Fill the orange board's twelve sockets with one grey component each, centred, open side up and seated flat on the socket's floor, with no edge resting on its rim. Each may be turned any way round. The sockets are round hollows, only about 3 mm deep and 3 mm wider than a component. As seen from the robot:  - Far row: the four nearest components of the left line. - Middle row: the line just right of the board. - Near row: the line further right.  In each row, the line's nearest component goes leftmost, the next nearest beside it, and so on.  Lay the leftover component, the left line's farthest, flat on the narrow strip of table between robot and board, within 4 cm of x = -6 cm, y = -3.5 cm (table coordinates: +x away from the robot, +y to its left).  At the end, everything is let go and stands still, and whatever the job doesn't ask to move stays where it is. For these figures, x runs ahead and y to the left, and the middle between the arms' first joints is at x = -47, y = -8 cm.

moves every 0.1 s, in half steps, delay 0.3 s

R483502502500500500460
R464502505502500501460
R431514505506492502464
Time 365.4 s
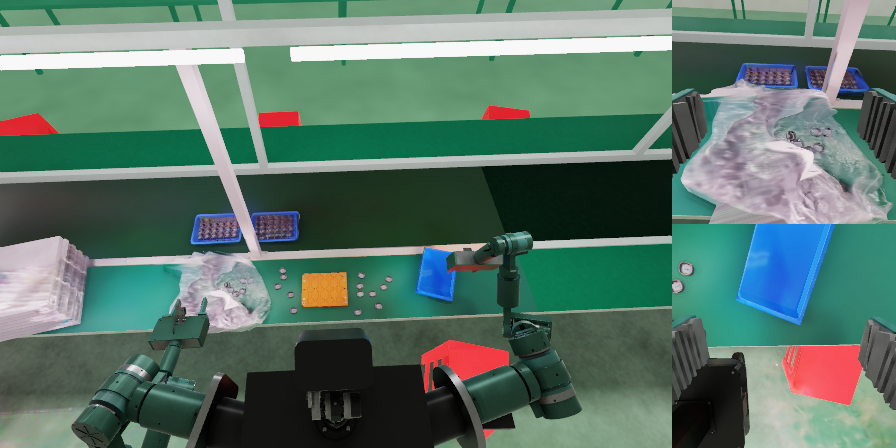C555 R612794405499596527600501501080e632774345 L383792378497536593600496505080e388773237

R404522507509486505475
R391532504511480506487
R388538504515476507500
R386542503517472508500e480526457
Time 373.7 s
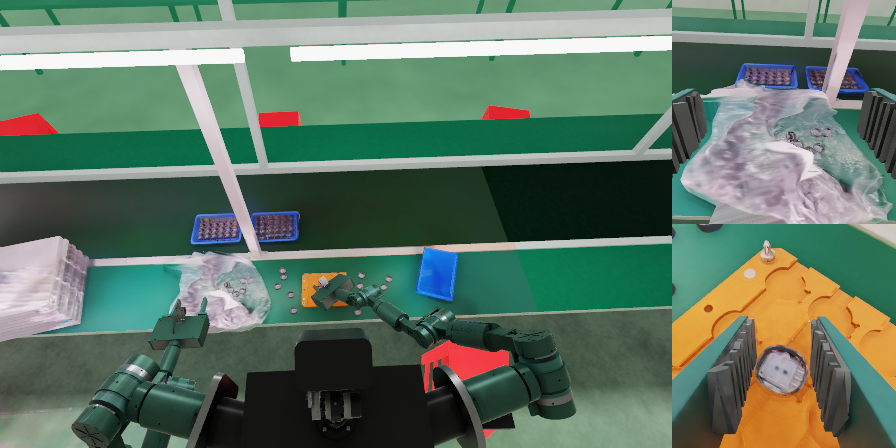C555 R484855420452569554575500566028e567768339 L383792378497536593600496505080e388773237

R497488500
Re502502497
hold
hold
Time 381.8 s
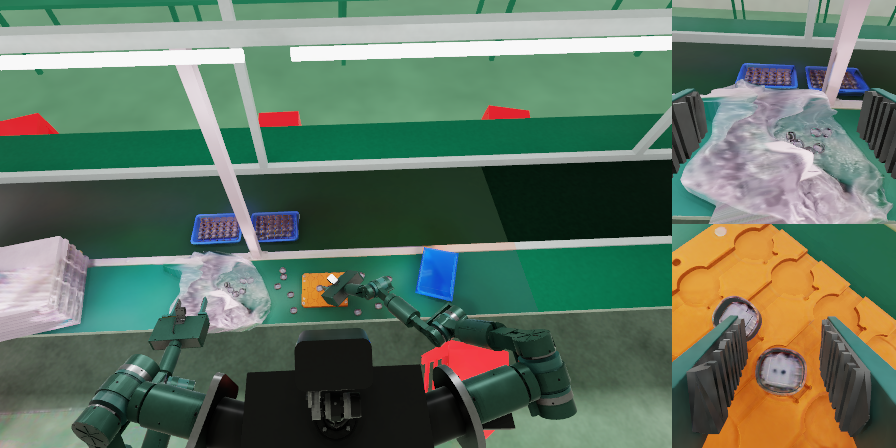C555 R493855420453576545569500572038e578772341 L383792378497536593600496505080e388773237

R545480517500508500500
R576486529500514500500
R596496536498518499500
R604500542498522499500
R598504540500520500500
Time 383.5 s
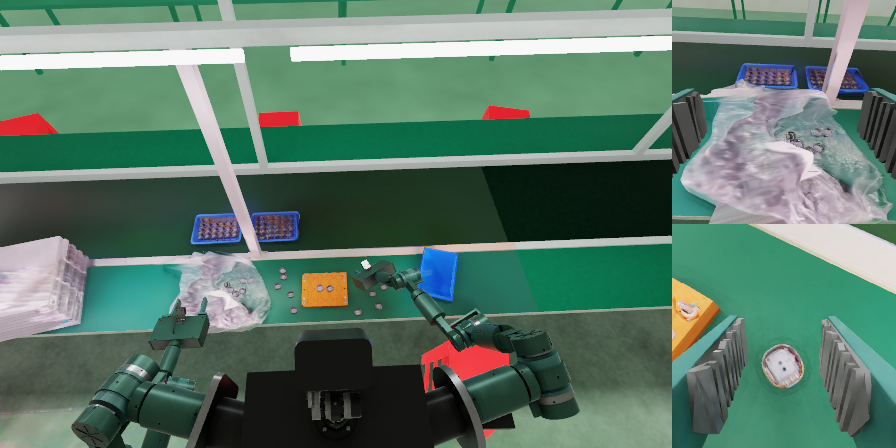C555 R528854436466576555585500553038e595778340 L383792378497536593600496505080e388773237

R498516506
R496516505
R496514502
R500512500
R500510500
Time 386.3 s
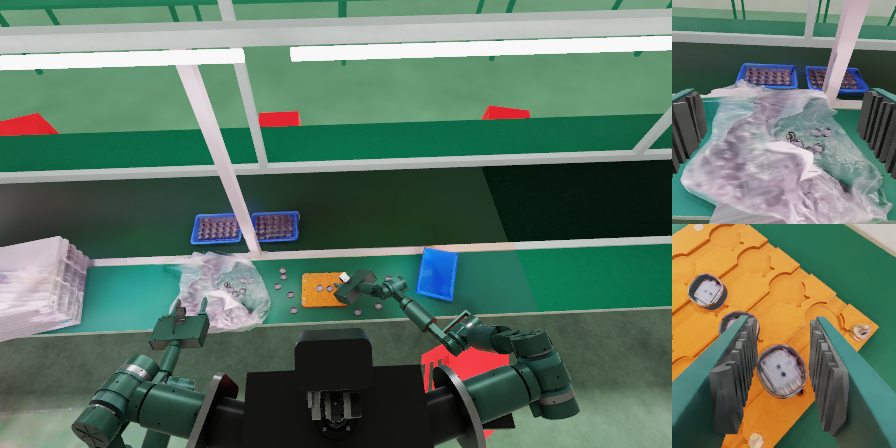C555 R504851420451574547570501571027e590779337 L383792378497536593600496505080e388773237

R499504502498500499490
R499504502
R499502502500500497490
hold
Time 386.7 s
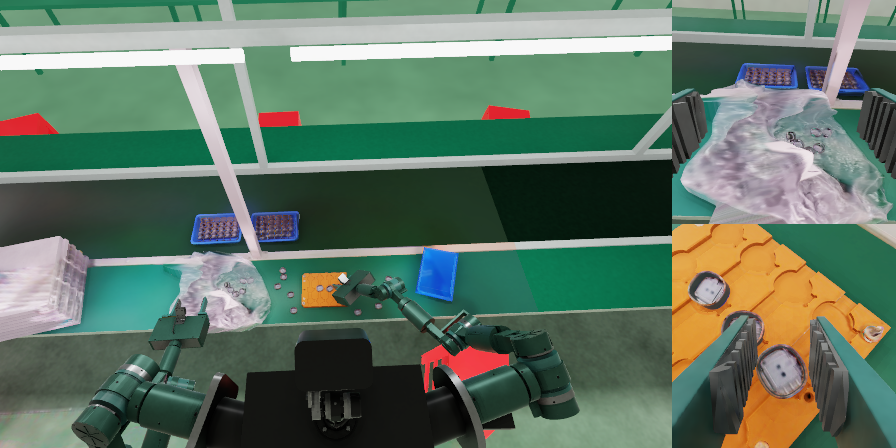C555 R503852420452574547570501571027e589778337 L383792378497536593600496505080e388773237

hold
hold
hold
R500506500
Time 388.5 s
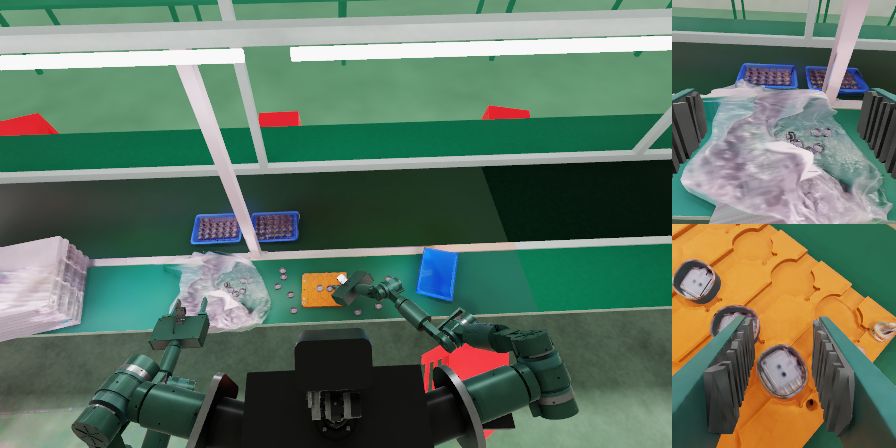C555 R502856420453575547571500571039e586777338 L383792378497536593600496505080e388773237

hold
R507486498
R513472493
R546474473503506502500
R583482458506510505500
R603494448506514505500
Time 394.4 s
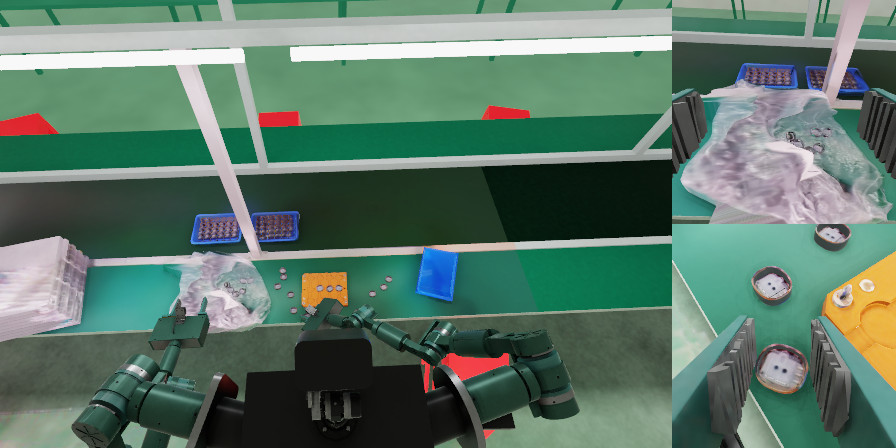C555 R470857390440569540556500583028e572775329 L383792378497536593600496505080e388773237

R500500500500500500509
hold
hold
hold
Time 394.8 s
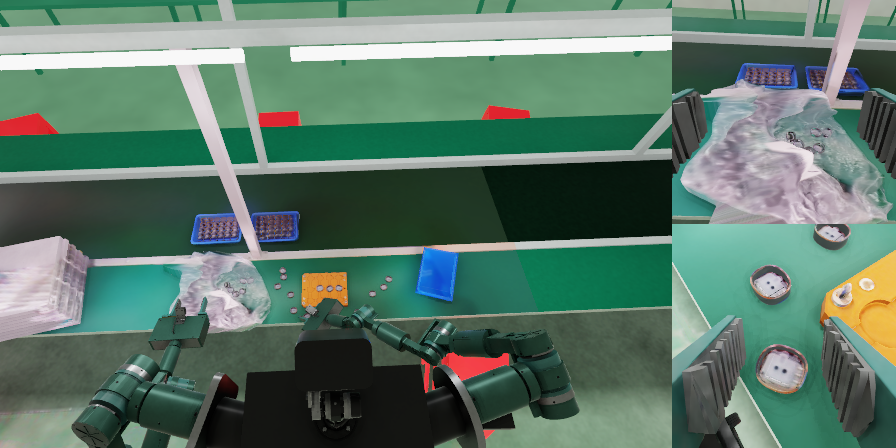C555 R470858390440569540556500583040e572775329 L383792378497536593600496505080e388773237

R504484501
R510466503
R552466515500506500500
R590474527498512499500
R610484534498518496500
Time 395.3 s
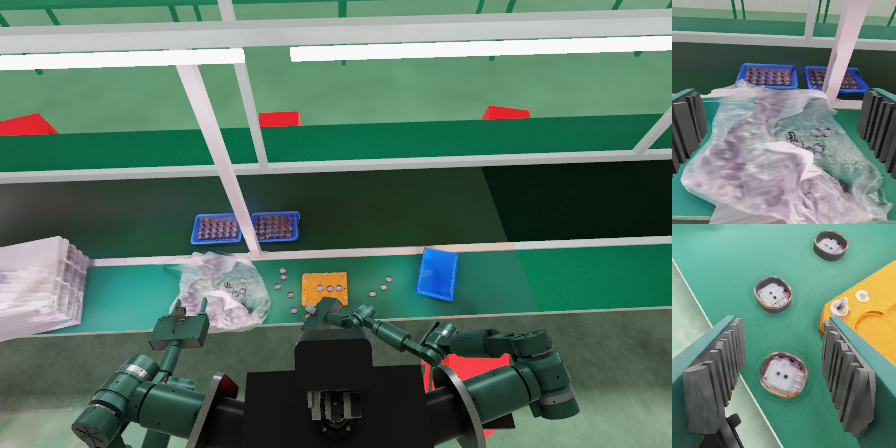C555 R469851391439568541555500583040e575778327 L383792378497536593600496505080e388773237

R617492535497522498500
R620496537497522498500e572522485
R622500539498524496500e565516487
R622502541498524496500
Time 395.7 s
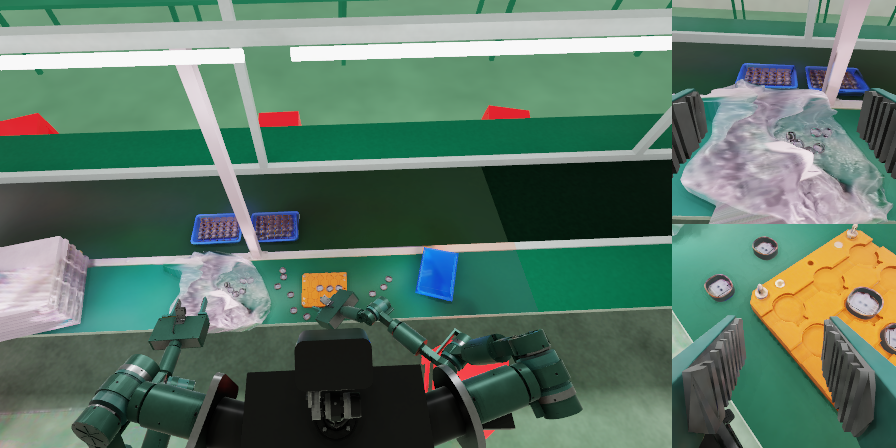C555 R491847398445569547565501576040e588784322 L383792378497536593600496505080e388773237

R619504539495524496500
R615506538497520498500
R610508537500516497500
R587514532498512496500
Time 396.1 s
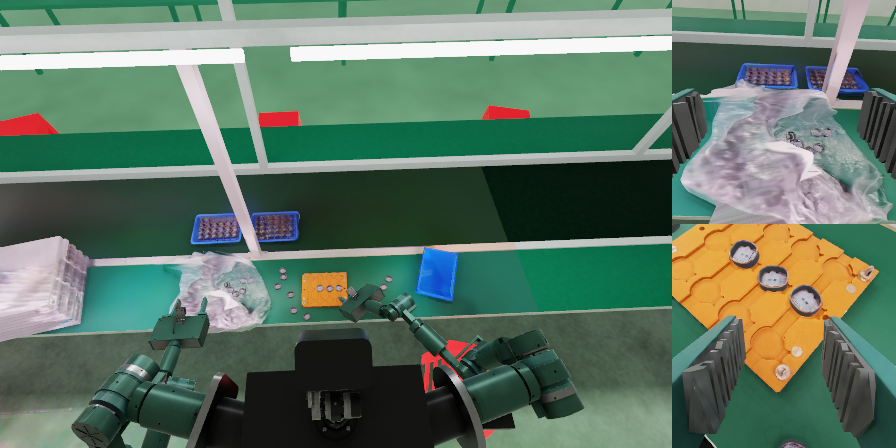C555 R517847407456572554578501562040e602787319 L383792378497536593600496505080e388773237

R562516525498508499500
R537516518498506499500
R516518512498506499500
R507512508
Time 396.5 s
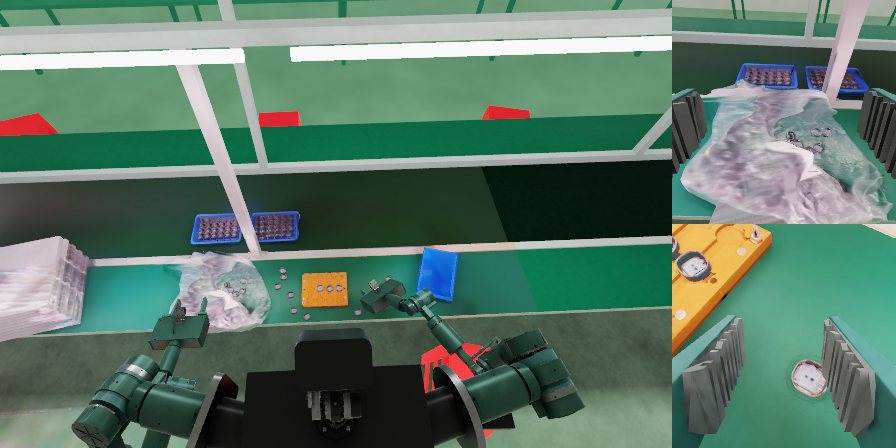C555 R535850413462573557583500555040e610788319 L383792378497536593600496505080e388773237

R500508503498500499500
R499504502
hold
hold
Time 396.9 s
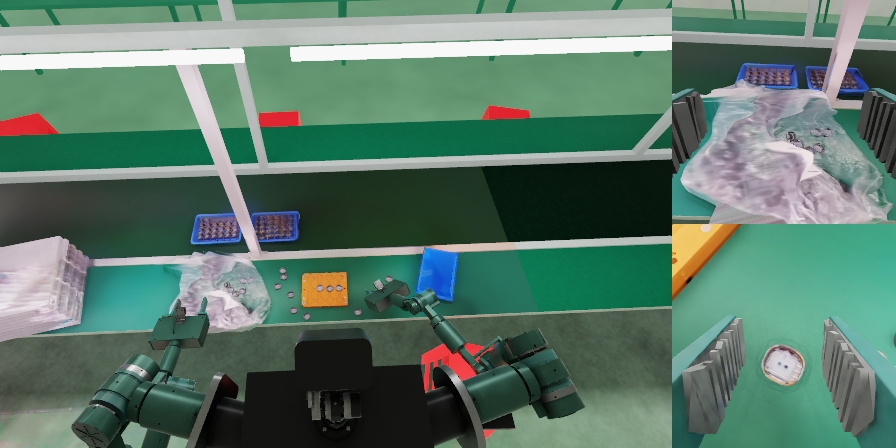C555 R539854415465575557585500553040e612788319 L383792378497536593600496505080e388773237

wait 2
R499508502
R498516503
R498518503
R496518502
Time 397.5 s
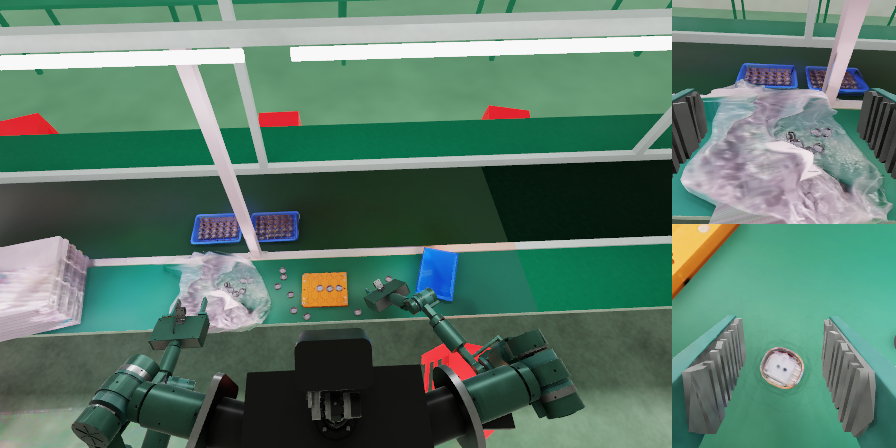C555 R539855415465575556585500552040e611788320 L383792378497536593600496505080e388773237

R497514500
R500510500
R500504500
hold
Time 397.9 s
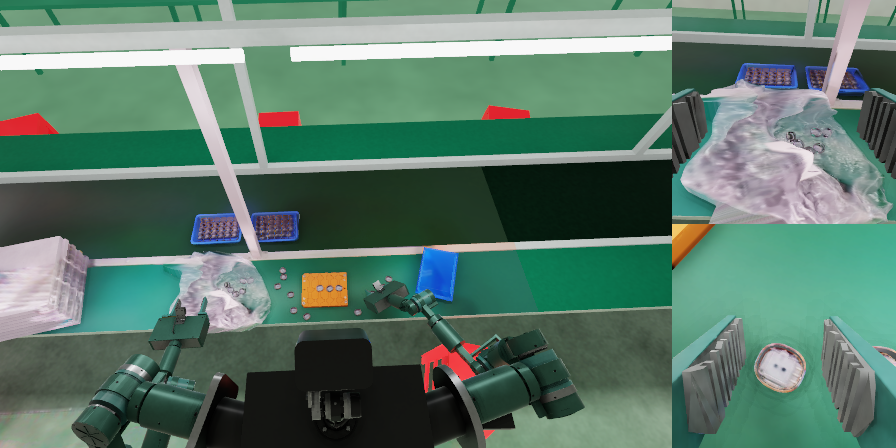C555 R538858415466575556585500552040e610787321 L383792378497536593600496505080e388773237

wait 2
R499500502
R496498502
R497498500498500499500
R498500499497502498500
hold
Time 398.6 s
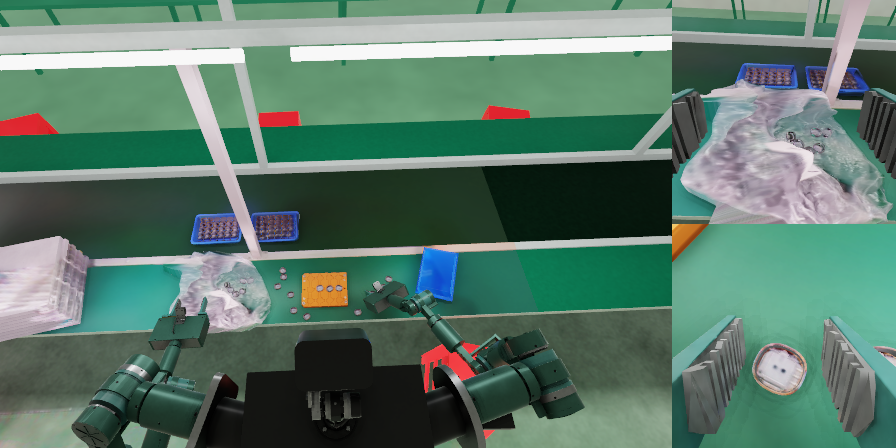C555 R538859416465575556585500552040e609787321 L383792378497536593600496505080e388773237

hold
hold
hold
R500500500500500500460
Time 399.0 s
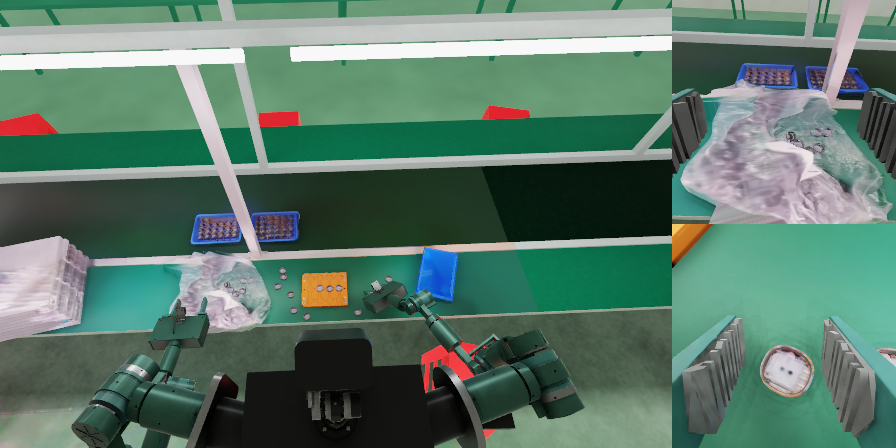C555 R537859415466576556585500552040e608787321 L383792378497536593600496505080e388773237

R502500501500500500460
R500500500500500500470
R500500500500500500473
R500500500500500500473
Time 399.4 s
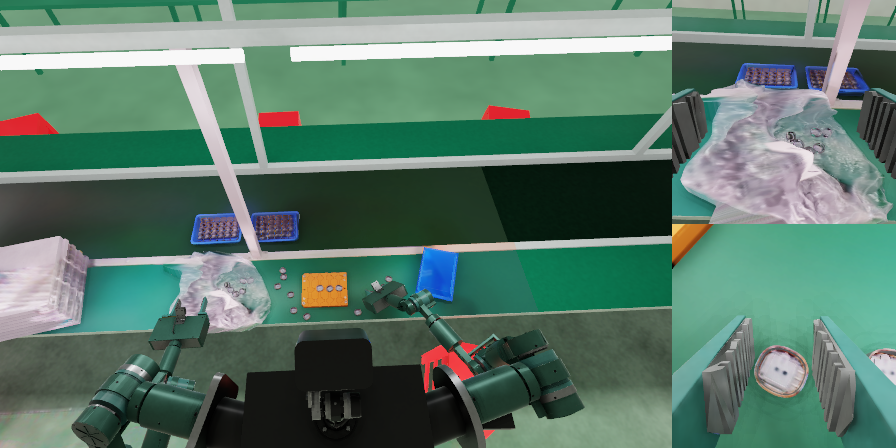C555 R537858415466576556585500552028e608787321 L383792378497536593600496505080e388773237

R500500500500500500473
R496484499
R493466499
R453462492500492500490
R417464484500486500490
R393472481502480501490
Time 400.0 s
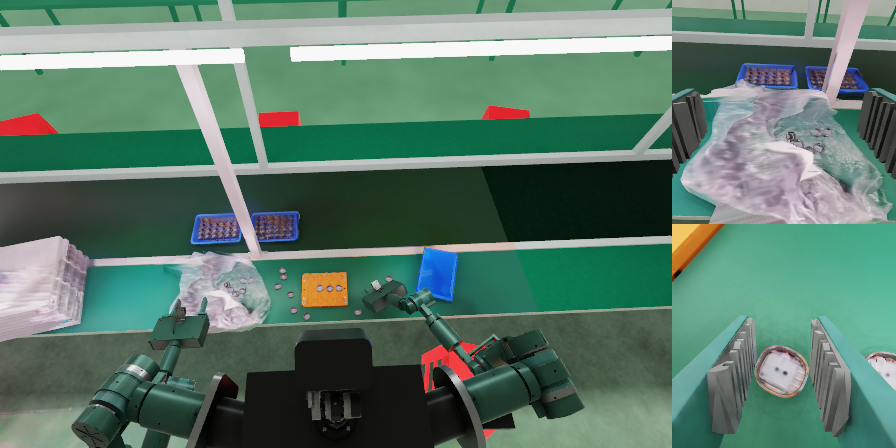C555 R537855416466576556585500552028e606787321 L383792378497536593600496505080e388773237

R382482479502476501490
R379490477502476501490
R378494479502476501490
R392500480499480502490
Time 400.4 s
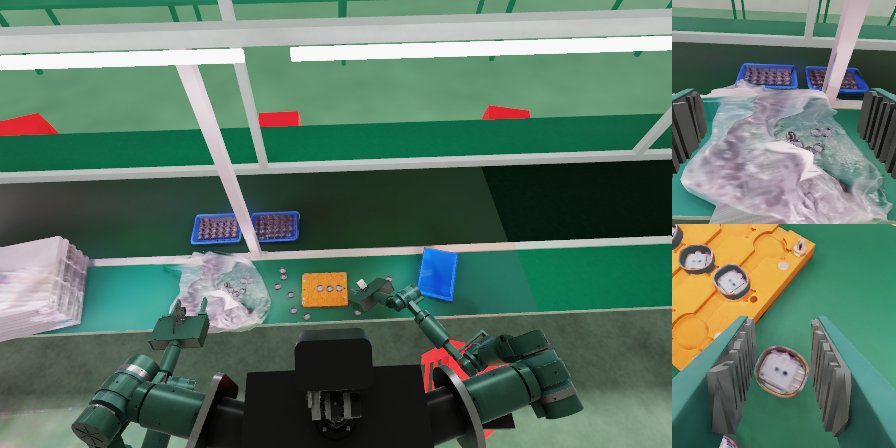C555 R516850411459576550577499563028e598785325 L383792378497536593600496505080e388773237

R407498486500484503490
R426506491502490501490
R439510493500494500490
R458510498
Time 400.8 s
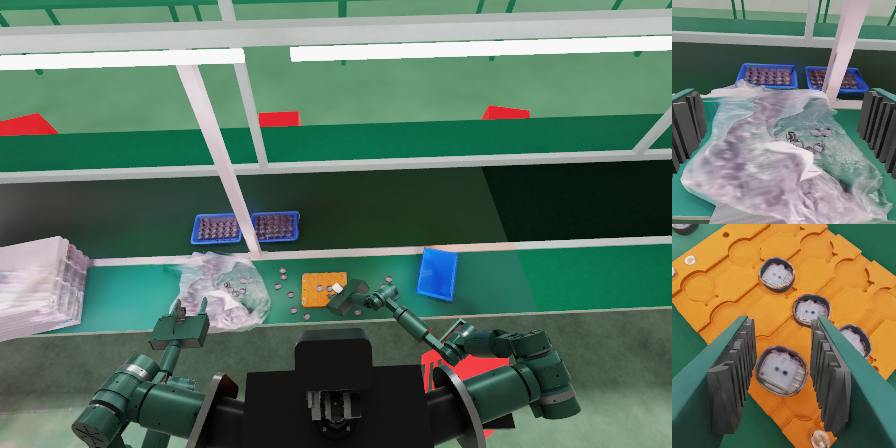C555 R493850407451576544567500575028e585780331 L383792378497536593600496505080e388773237

R478508503
R489508501
R494508501
R497504500
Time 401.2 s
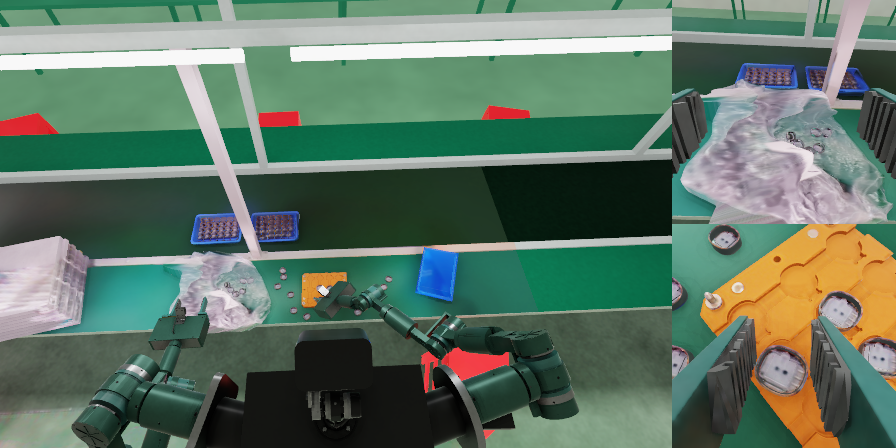C555 R484853406449575542565501576028e577776334 L383792378497536593600496505080e388773237

hold
hold
hold
R498502503
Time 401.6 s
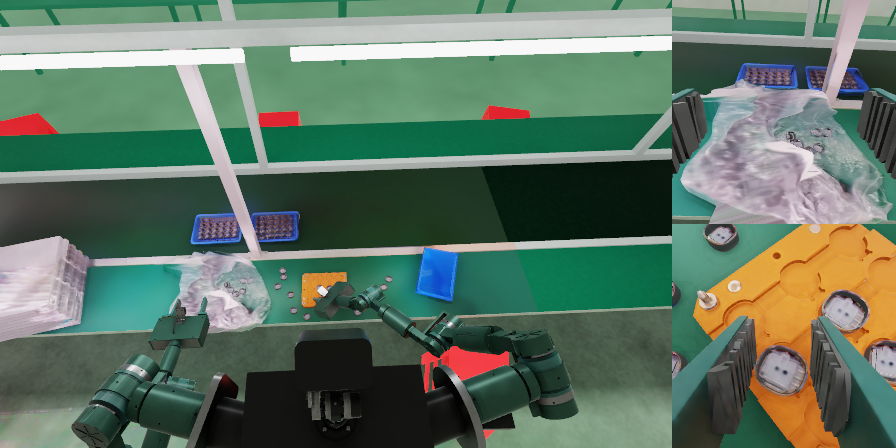C555 R483854406450575542565500576028e575774335 L383792378497536593600496505080e388773237

R496504505
R498504503
R499506502
R500506500
hold
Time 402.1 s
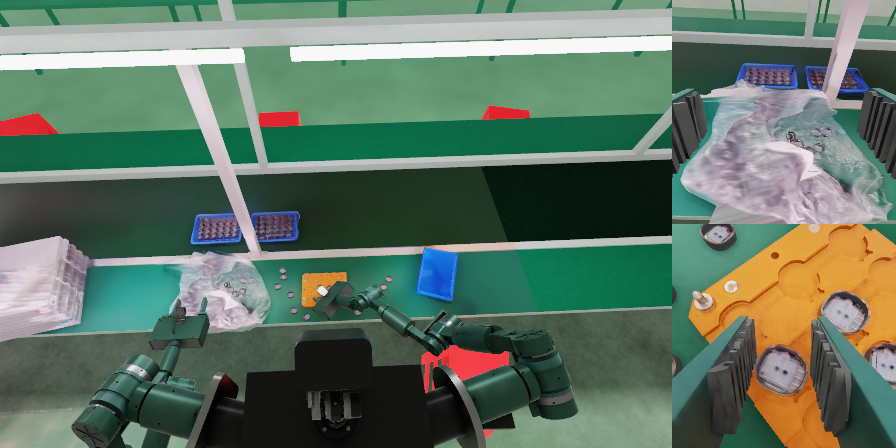C555 R483855407450575542564500577028e575774336 L383792378497536593600496505080e388773237

hold
hold
hold
hold
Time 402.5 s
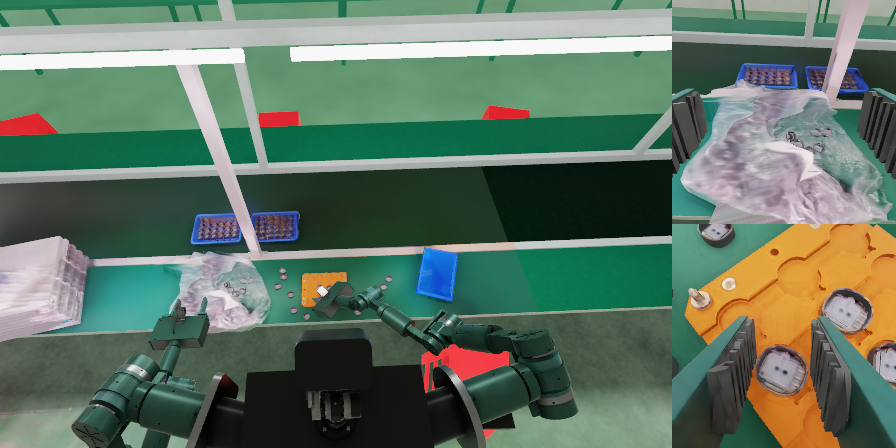C555 R483855407450575542564500577028e574773336 L383792378497536593600496505080e388773237

R500502500500502500514
R500502500500502500512
R500500500500500500509
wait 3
R504484501
